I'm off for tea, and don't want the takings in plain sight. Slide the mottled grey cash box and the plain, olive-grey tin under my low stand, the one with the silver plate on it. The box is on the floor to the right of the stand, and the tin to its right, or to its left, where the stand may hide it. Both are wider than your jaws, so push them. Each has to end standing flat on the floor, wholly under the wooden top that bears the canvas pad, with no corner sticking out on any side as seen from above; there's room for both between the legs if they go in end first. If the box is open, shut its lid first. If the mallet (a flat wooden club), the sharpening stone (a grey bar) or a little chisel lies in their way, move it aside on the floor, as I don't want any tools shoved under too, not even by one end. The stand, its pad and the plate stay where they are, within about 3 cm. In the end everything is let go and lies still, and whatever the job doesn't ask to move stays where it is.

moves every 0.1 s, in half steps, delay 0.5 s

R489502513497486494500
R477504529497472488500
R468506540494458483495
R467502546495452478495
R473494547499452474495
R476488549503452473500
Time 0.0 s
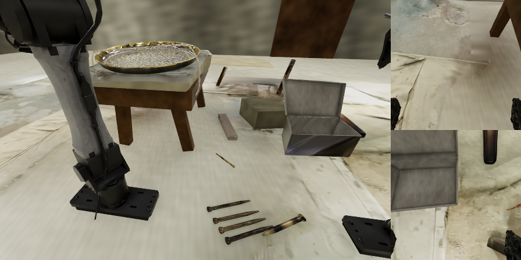C530 R629518365506589545598502483094 L393520403512556582599498486094

R476488551503450471495
R476490551503450471500
R474492551503450471495
R474494551503450471500
R472492552503450471500
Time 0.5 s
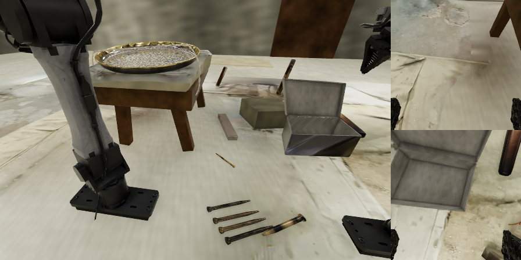C530 R622522372501592540600496508089 L393520403512556582599498486094

R472494554503450473500
R472496552503448473495
R472496552503448473495
R470496550503448473500
R466498552503448473500
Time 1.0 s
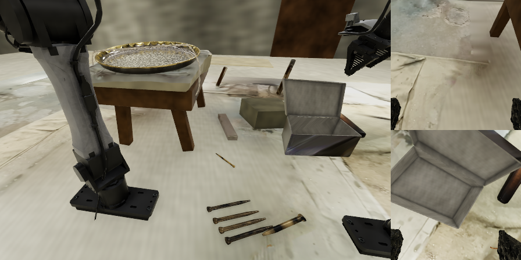C530 R615523381500593537591484539082 L393520403512556582599498486094

R466500550503448473500
R466502552503448473500
R468502552503448473500
R468502554501450474500
R466504554501450474500
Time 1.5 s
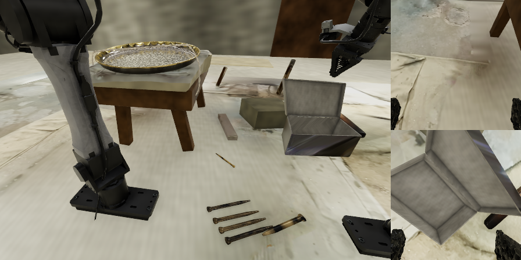C530 R608525390500594535571475566078 L393520403512556582599498486094

R468508550499452474500
R477508531497462478500
R486512522496472482500
R494514515496478486500
R494516515497482488500
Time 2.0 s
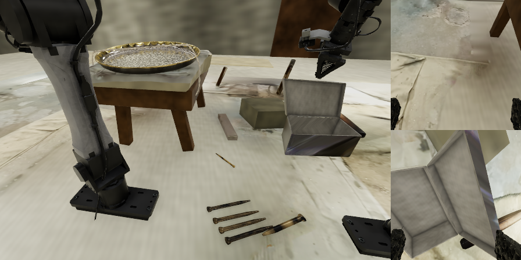C530 R600528400501594535544469584078 L393520403512556582599498486094

R494516515497484490500
R492514517497486490500
R492512517499488492500
R492508517501488492500
R492508517501490492500
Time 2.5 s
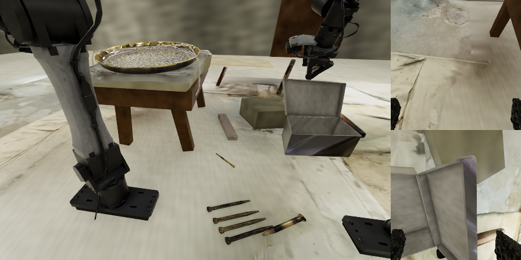C530 R596531407502594534524467591078 L393520403512556582599498486094

R494508517501490492500
R496506517501492494500
R497500512504494496500
R499494510504496496500
R499494510
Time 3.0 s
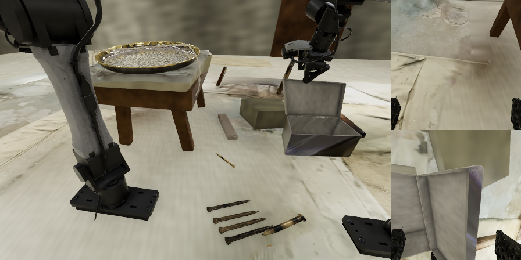C530 R595534408502595532516468593078 L393520403512556582599498486094

R499494508
R499496506
hold
hold
hold
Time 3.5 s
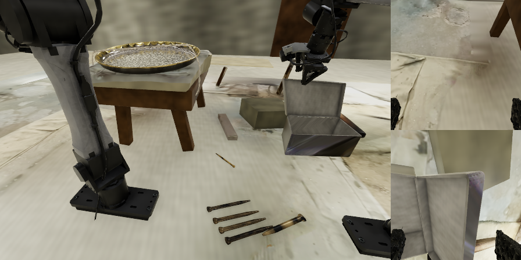C530 R594536410503595531513469594078 L393520403512556582599498486094

hold
hold
hold
hold
R500502496
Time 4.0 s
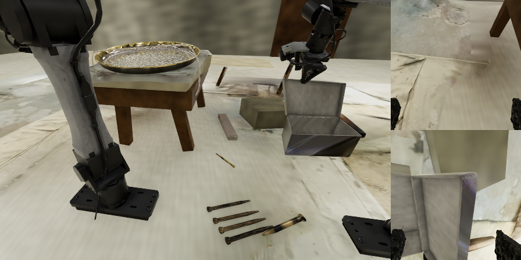C530 R594535411504594533512467594078 L393520403512556582599498486094

R498526504
R499550512
R500566520
R501562526
R499544530506500501500
R501538528506500501500
R501524508504500502486
R501512490504500502486
R499500472504500502481
R498482462508500501487
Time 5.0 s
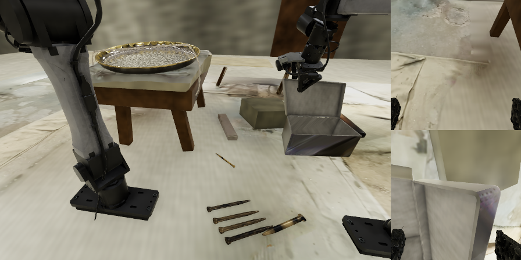C530 R594544412505595530512470595078 L393520403512556582599498486094

R496466444512500503485
R495462438516500502491
R494470434520502502488
R493476438524502501492
R494486444528504501491
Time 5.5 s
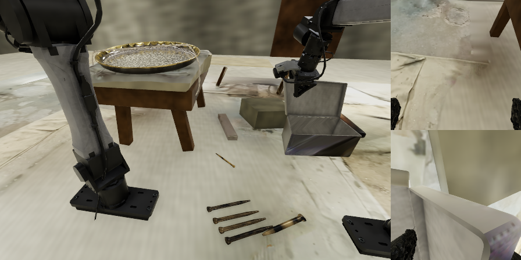C530 R594550412505595529511470595056 L393520403512556582599498486094

R496492450530504502495
R497498458534506502504
R498502462539506504500
R496506468543506503506
R497506474545508503500
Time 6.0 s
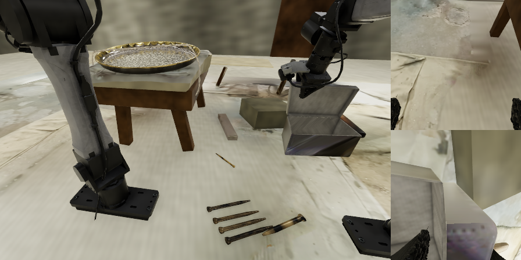C530 R593548399505594534508465593036 L393520403512556582599498486094

R498506484547508505506
R499508490549508504505
R500506496549508504506
R500504502549508504500
R499494510545508507505
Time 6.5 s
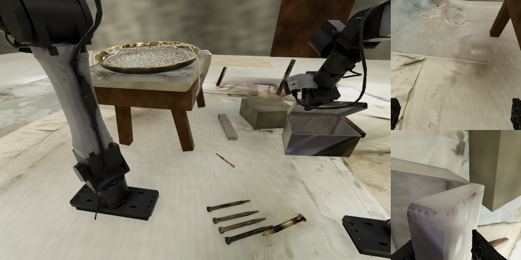C530 R591554385506589546506454589040 L393520403512556582599498486094

R500490514543508507500
R500484518541508509500
R500484516539508510500
R500472514533508510500
R499464510527508509500
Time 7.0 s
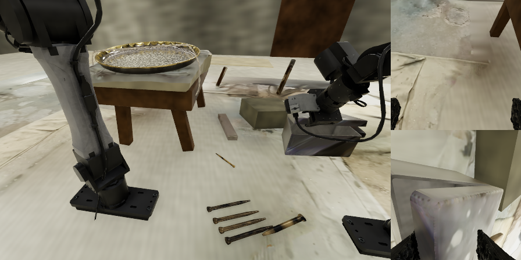C530 R591563378508580560504440580048 L393520403512556582599498486094

R500456502523506509500
R499456492521506510500
R497458478519506510500
R499466470513506509500
R504480467507506507500
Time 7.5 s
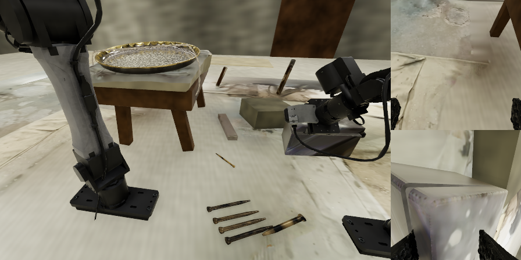C530 R591566377509573568504431573051 L393520403512556582599498486094

R510490467502508504500
R512496468500508504500
R511498471500508504500
R511496473502508504500
R509494473502506504500
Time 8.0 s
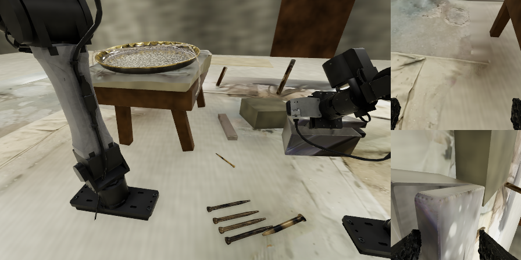C530 R589559375506566575505425566051 L393520403512556582599498486094

R511494473502506504500
R512496479502508504500
R512500484502508504500
R511502489502508504500
R511500491502506504500
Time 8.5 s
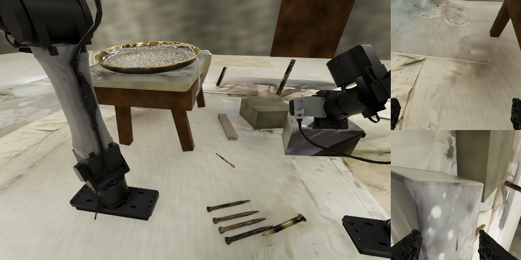C530 R588557371507566575505425566051 L393520403512556582599498486094

R509498493502506504500
R509498493504506504500
R507500493502506504500
R505504495
R504506498
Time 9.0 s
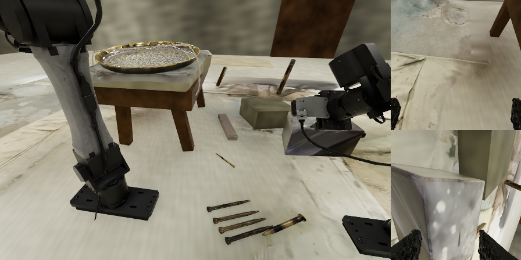C530 R589557369507567574506425566051 L393520403512556582599498486094

R502506498
R502504498
hold
hold
hold
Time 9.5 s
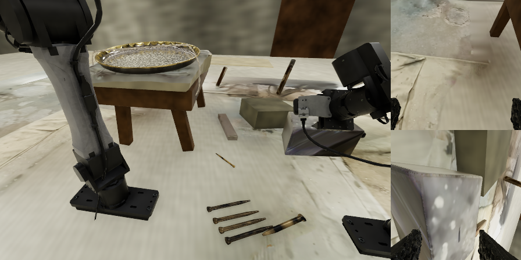C530 R589556368508565575509424565051 L393520403512556582599498486094

hold
R472490505499504506500
R445480512495510511500
R443476515495512513500
R444470535496524521508
R451476544493534529508
R444478555492538535508
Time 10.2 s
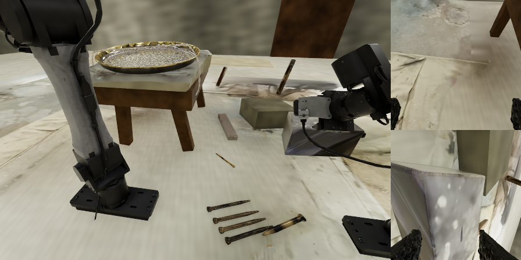C530 R590556367508566575509425565051 L393520403512556582599498486094

R438484560490538537500
R440492557490540539506
R438498558488538540505
R438504558487538540507
R434508556487536542505
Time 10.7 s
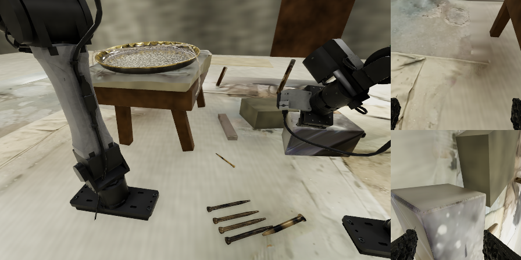C530 R577555373509572569525431568060 L393520403512556582599498486094

R434512556485536542507
R436518556485536542505
R436520556483538542506
R438524558483538540500
R440526557483538540500
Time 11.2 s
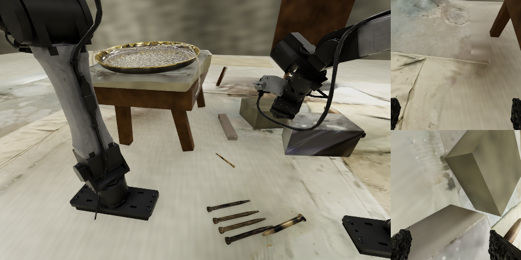C530 R568555384511577563551441563069 L393520403512556582599498486094

R442530557483538540500
R442534557481538541500
R442538557480540539500
R442542557480540539500
R442548555478540537500
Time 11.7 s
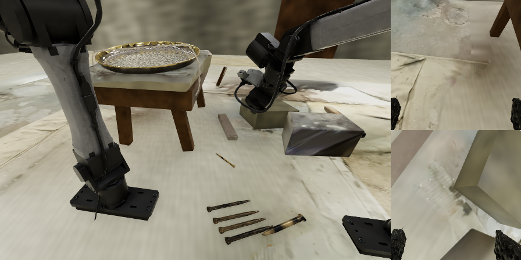C530 R555558397506583556578461549077 L393520403512556582599498486094

R446556553478538537500
R451562548478534533500
R464558534479528527500
R474560521482520520500
R481558510485514514500
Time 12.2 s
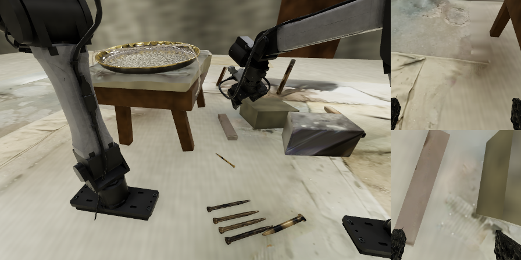C530 R545562409501586550593480531077 L393520403512556582599498486094

R485556508487508512500
R485552512491506509500
R485546514493504509500
R486538516495502511500
R484534518497502510500
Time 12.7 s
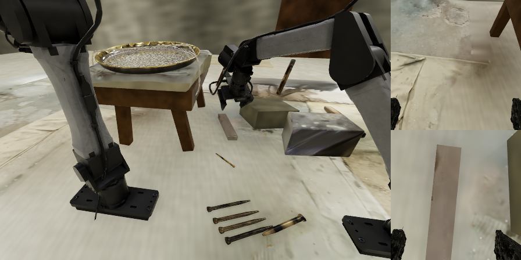C530 R537570417496589545599497514077 L393520403512556582599498486094

R482534520499502510500
R482538522499502510500
R484540522497502508500
R484534520497500508500
R486526518499500508500
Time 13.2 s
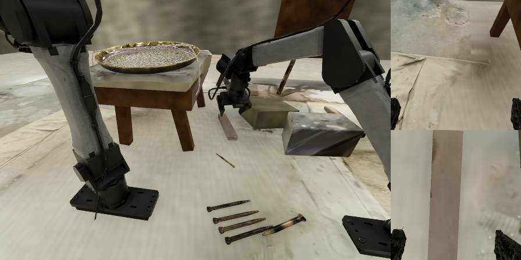C530 R537576417497591541600499509077 L393520403512556582599498486094

R486516518501498508500
R486512520501498510500
R486512518501498508500
R488512518501498508500
R490512515501498506500
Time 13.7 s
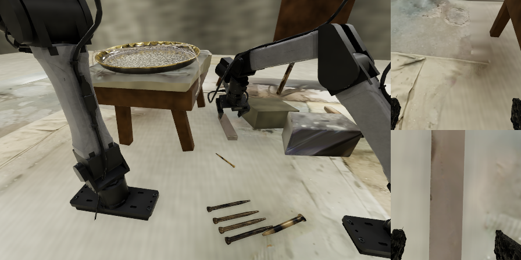C530 R536580417497592539600500508077 L393520403512556582599498486094

R491510511
R493504507
R495498505
R498496502
hold
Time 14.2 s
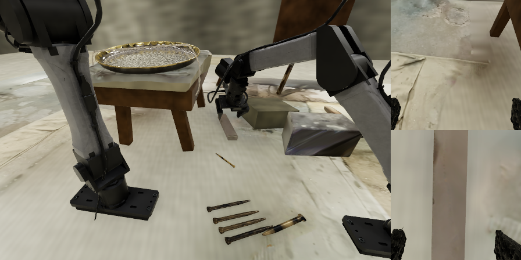C530 R536581418495592540600502508077 L393520403512556582599498486094

hold
hold
R502512496500502500500
R502522496
R503532494498504498500
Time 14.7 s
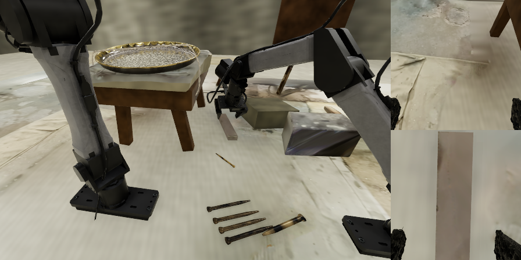C530 R535582420493591540600504508077 L393520403512556582599498486094

R505544489496506496500
R505548487496504496500
R507552487496504496500
R507552487496504496500
R505548489
R505546489
R505548489
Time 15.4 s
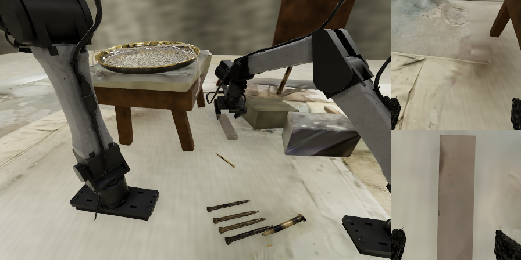C530 R534583421492591542600505508077 L393520403512556582599498486094

R505540489498504496460
R505532487498504496460
R507524487498504496460
R505520487498504498462
R507520487498504498464
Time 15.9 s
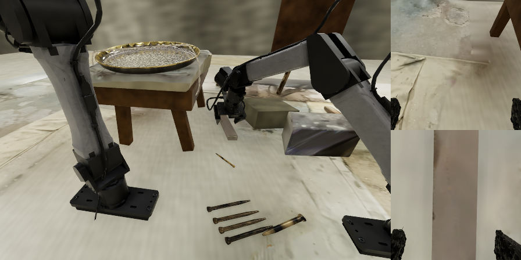C530 R534589420492591541600505507077 L393520403512556582599498486094

R505520487498504498464
R507520489496504498464
R507502489
R507484489
R505460487
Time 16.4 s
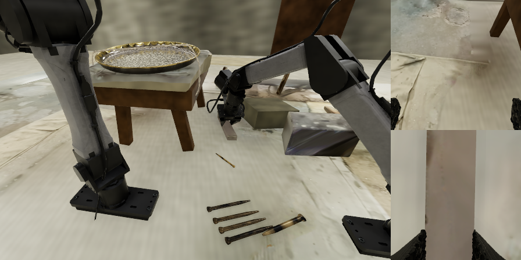C530 R535591421493591541600505507037 L393520403512556582599498486094

R505436487
R505438487
R501444494
R500454498
R498454500
R496452504506502503490
R495454507508500503490
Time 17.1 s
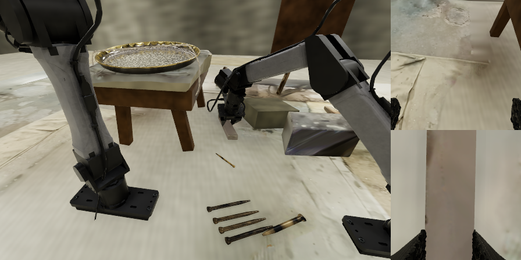C530 R535590420494592539600504506037 L393520403512556582599498486094

R497458506508500503490
R497462506506500503490
R497462506506500503490
R497464506506500503490
R496472504506500503490
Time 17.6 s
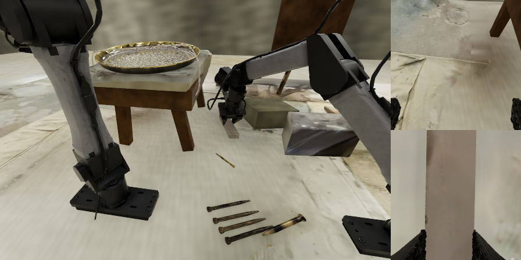C530 R536589418496593537600503505037 L393520403512556582599498486094

R498484504
hold
R500510500
R500512500
R500512500
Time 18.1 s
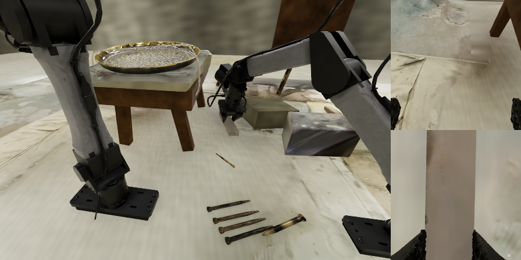C530 R536585419495592538600504505037 L393520403512556582599498486094

R500512500
R500510500
R500512500
R500510500
R500510500
R500510500
R500510500
R500510500
R502510500
R510484479498492498490
R517458456498484498490
R526446431496476500490
R523422423501468506490
R516414426503464512490
R499434456505470511490
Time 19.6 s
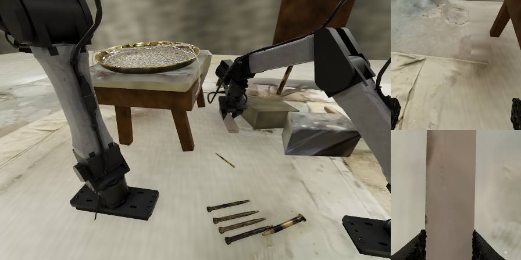C530 R535583419494592540600505505037 L393520403512556582599498486094

R500456452503468510490
R507474441499466508490
R519480417495462507490
R520470415497460508490
R519462421501458512490
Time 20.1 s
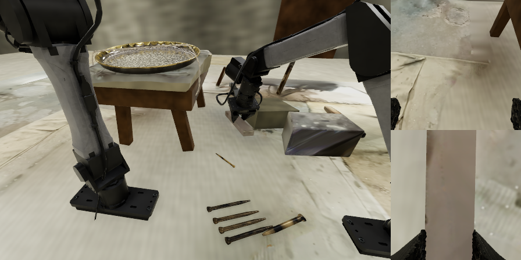C530 R543577405493593535599502516037 L393520403512556582599498486094

R519464423501458512490
R521472423501458512490
R525480423499458510490
R531486424499460510490
R536488425499460510490
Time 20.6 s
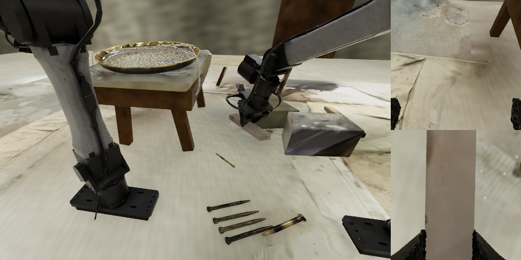C530 R549575392487594531595502532037 L393520403512556582599498486094

R538490425499458510490
R538492427499458510490
R540496429499458510490
R544502426499458510490
R548506424497458510490
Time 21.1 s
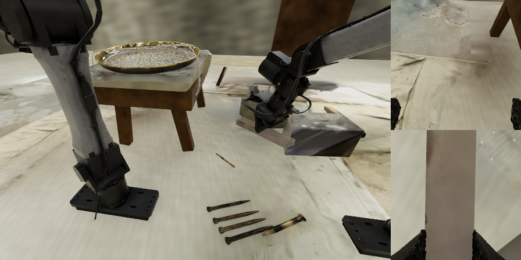C530 R557572376480594528586503551037 L393520403512556582599498486094

R552512426495456509490
R554514427495456509490
R556520425493456507490
R556530425493456507490
R552536429491456509490
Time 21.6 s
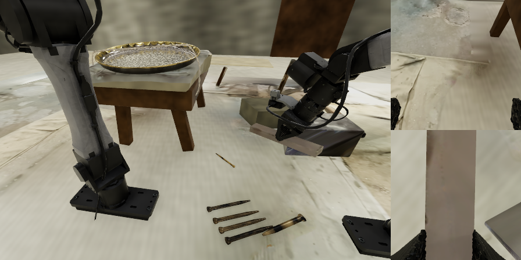C530 R569571364474593527575502566037 L393520403512556582599498486094

R548540432491456511490
R528548442491460513490
R506550449494464515490
R487548459494468517490
R481540474498474520490
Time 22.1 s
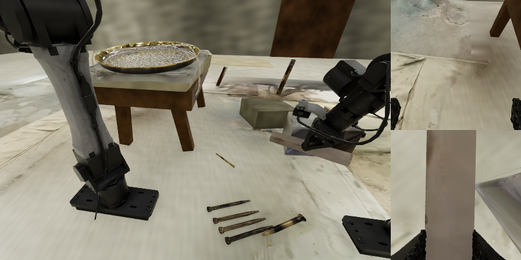C530 R586575356472593525563498578037 L393520403512556582599498486094

R482532486498482520490
R483526490498486520490
R477516489498488520490
R474514487496490521490
R472516485494490521490
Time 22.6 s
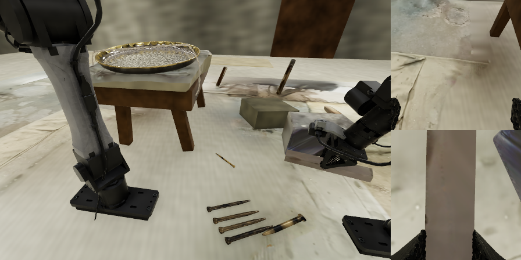C530 R595584349472594518552499585037 L393520403512556582599498486094

R472520483492492521490
R472522481492494521490
R473518479492494519490
R475518477490494517490
R477518474490494515490
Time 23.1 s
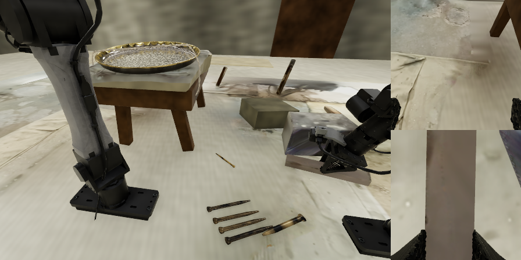C530 R596588350471594520548497587037 L393520403512556582599498486094

R477518474488494516531
R479516472488494516531
R480516470488496516527
R478514466486494516500
R478516464484494516500
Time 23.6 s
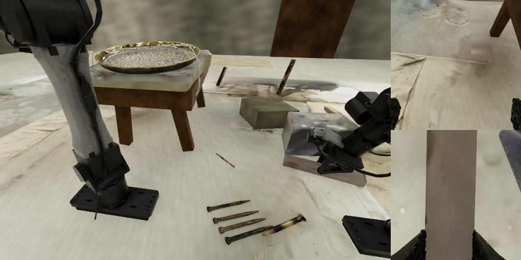C530 R595590351469593521548496588037 L393520403512556582599498486094

R480514466484496514500
R484510470487498512500
R488504479491498507500
R492502483493500505500
R497500488494500503500
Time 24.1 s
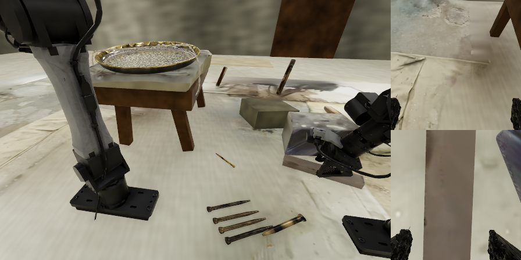C530 R595591352468592522547495588067 L393520403512556582599498486094

R499500492
R499500494
R499500494
R499500494
R502500496
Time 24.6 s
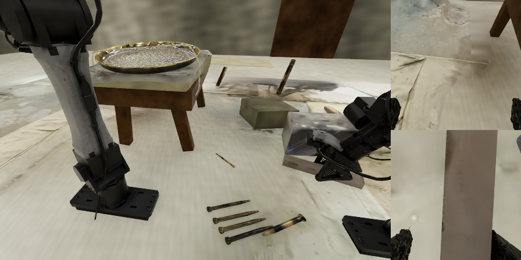C530 R593592349462591518546501589067 L393520403512556582599498486094

R502500496
R500500496
R500500496
R502500496
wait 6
R506462503500500498512
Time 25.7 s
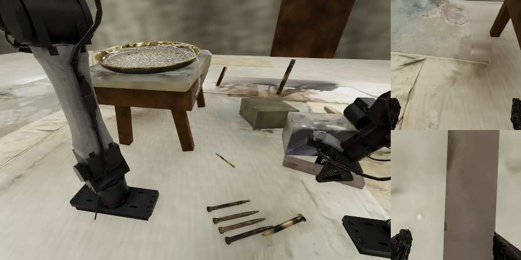C530 R593592348462591516546503589067 L393520403512556582599498486094

R510424503500500496512
R532388512503498490500
R550372518506496483500
R576384515501494476494
R592400509494490468494
R604416512492486465492
